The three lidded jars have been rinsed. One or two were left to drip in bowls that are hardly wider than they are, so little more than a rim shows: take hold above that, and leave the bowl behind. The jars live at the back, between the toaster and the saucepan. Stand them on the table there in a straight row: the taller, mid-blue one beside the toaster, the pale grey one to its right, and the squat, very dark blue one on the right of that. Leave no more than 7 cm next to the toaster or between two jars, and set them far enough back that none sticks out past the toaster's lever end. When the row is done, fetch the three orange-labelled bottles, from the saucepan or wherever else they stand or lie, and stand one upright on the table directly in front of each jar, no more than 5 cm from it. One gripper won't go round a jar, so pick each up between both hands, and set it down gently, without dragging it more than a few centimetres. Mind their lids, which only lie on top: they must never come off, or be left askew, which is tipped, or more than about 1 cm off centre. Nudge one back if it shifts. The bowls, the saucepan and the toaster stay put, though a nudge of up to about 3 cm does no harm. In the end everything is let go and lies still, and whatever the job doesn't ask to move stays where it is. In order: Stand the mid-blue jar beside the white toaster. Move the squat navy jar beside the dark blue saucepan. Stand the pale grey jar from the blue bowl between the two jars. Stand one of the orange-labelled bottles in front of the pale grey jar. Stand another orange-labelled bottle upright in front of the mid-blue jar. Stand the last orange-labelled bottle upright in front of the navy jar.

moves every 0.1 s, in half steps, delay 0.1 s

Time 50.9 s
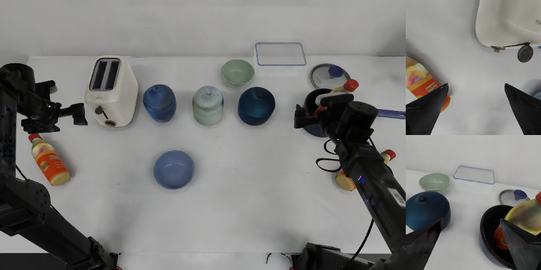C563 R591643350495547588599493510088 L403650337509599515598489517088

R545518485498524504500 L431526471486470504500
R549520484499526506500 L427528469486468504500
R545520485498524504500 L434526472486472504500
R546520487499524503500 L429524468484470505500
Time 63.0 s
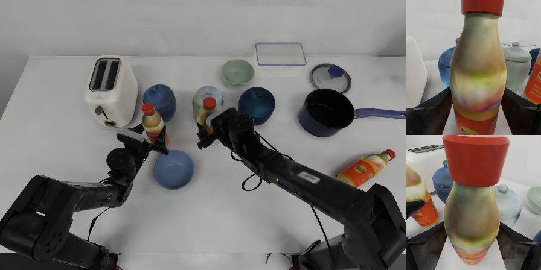C563 R507653344447542573581502558065 L467660345536511593593499464064

R499522498 L501492497512502497490
R499516498 L501488497511500498490
R501516497 L501494497509500499490
R501520497 L499502496506500498490
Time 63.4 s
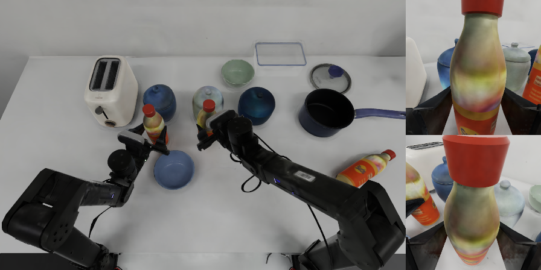C563 R507656344447542573581502558065 L467660345537508593593500463064

R501524497 L499504496506500498490
R501518497 L499504496
R501510497 L499504496
R501506497 L498504494
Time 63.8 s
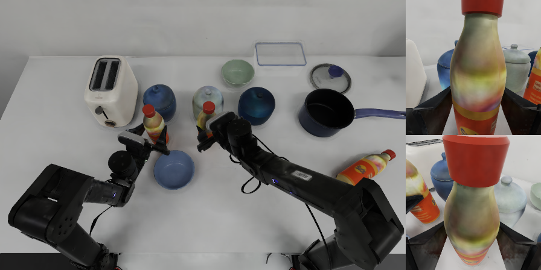C563 R507658344447542573581502558065 L468660346537505593593500463064

R501508497 L498504494
R501508497 L499504496
R501506497 L499504496
R502504499 L501504497
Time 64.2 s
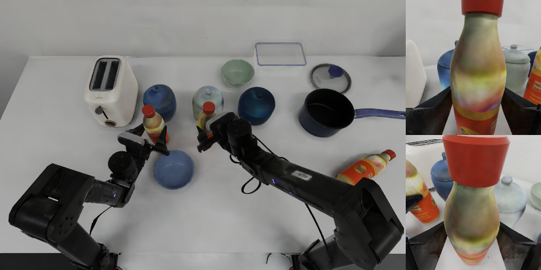C563 R507658344446543573581501559065 L467660345537504593593500463064

L501504497
L501504497
L500504500
L500504500
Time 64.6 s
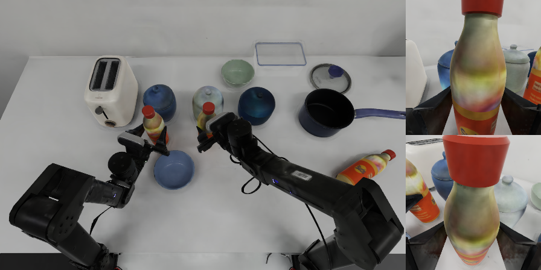C563 R507658344446543573581501559065 L467660345537504593593500463064

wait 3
R500500500500500500524 L500502500500500500525
R500500500500500500524 L500500500500500500525
R500502500499500498517 L500498500500500500518
R502512496 L500492500
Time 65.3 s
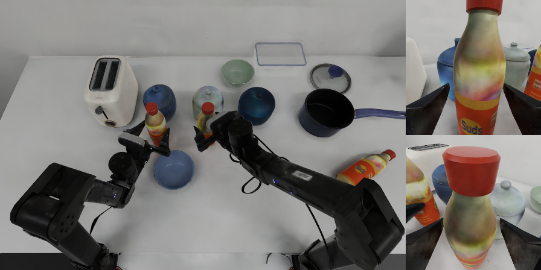C563 R507656344446540574581501559086 L467661345537505593593500463086

R511508483 L496492486
R519504474 L490494473
R529494460 L482494454
R535492448495500496500 L477492443
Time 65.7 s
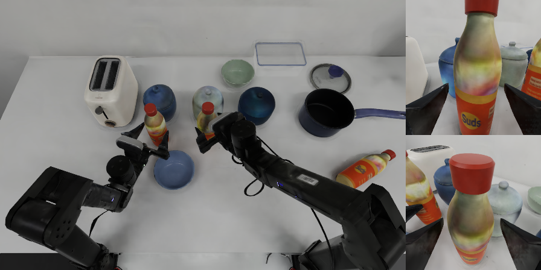C563 R509654341445540574581501559087 L466661341537506593593500463087

R536500457489504498500 L482488462
R535512470484508498500 L491486482502500499500
R550524470477516501500 L492486491498498501500
R568526465472524501500 L490490488494496502500
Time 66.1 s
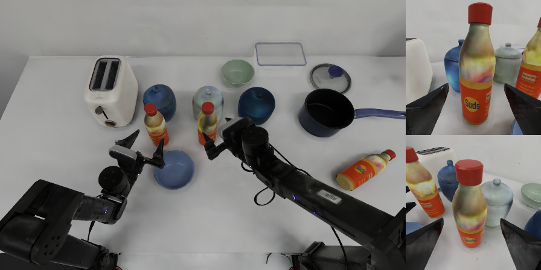C563 R515651335447542574582504557087 L463659335536505593593500464087

R550522474478518500500 L492496491496496501500
R552522478477520501500 L490498492494496502500
R566524473472522501500 L489494490494496502500
R561522477477520501500 L488494493496496501500
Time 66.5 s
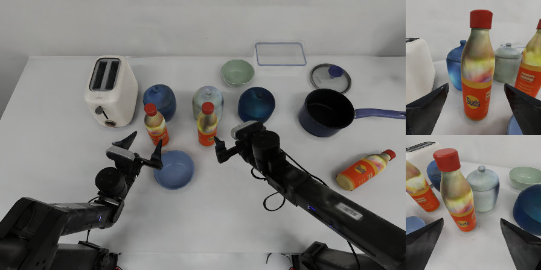C563 R525652330454549574588512546087 L462657332535508593594500465087

R561524477474520500500 L487496494494496502500
R569526474472522501500 L486492493494496502500
R561520477475520502500 L488494493496496501500
R560520478475520502500 L488496493494496502500
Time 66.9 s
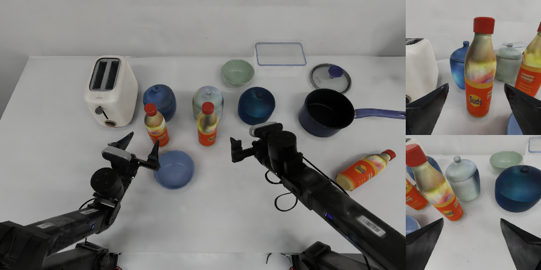C563 R537653327464557574593519531087 L460655331533510594594500466087

R567522475473522503500 L487492494493496500500
R560518478478520503500 L488494496493496500500
R560518478476520504500 L489490498496496501500
R567518478473520503500 L488486496496494501500
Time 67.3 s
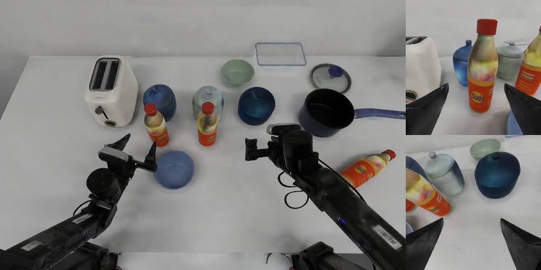C563 R549654325472564571596524516087 L458655329532514594595500468087

R561516479476518504500 L489486498
R560518478476520504500 L487488499497496499500
R566516476474522505500 L487484499496496501500
R561514479476518504500 L490482499
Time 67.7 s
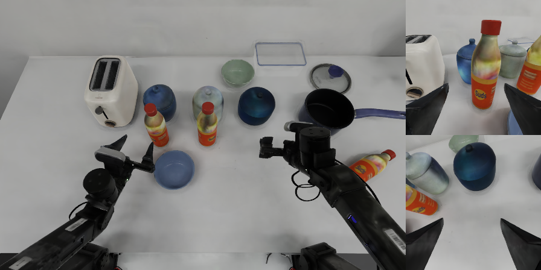C563 R561655323479572566596528501087 L456654328529517594596500471087

R560516478474518505500 L490484499496496498500
R566516476474520505500 L489484498494496499500
R558516476476518504500 L490482499
R556516475476518504500 L489484498497496499500
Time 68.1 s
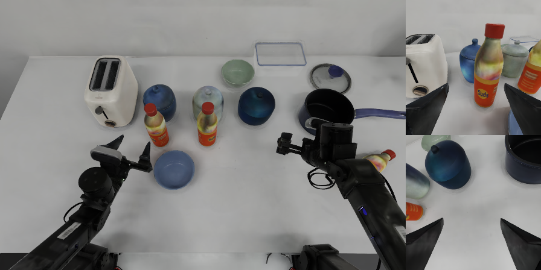C563 R574655321486579560594530483087 L454652327527521594596500472087

R563514476474520505500 L489482498497496499500
R558514476477518505500 L490480499
R557514474476516506500 L488482500497496499500
R562514474474518508500 L487480499496496501500
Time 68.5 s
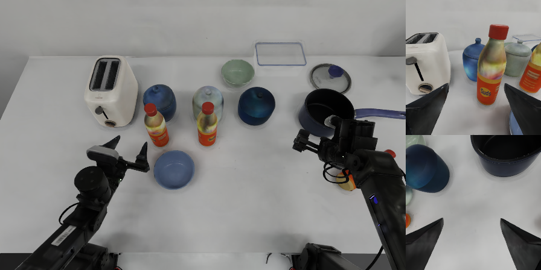C563 R586656319491585552590530468087 L452651326525524594597500474087

R554512477477516505500 L490480499
R553514475476518506500 L489482498497496499500
R560512475474520508500 L489480498497496499500
R553512475477518505500 L490478499
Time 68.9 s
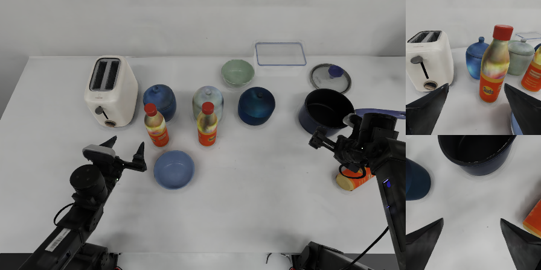C563 R598657318494590543584528453087 L450649326523528593597500476087

R552512473476516506500 L489480498497496499500
R561512472474520508500 L487480499
R552512473477518508500 L490480499497496499500
R550512470477518508500 L490480499
